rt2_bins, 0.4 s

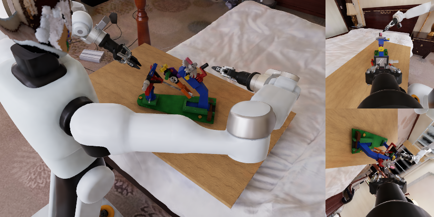R 585 -165 369, 15 95 -26, -73 29 62, 31. L 438 139 311, 42 -67 -61, -85 -53 0, 22. Camera -198 -616 1003, 52 49 -70, 69 -72 0

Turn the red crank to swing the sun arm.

0 130 135 124 127 129 126 179 128 128 128 128 128 128 200
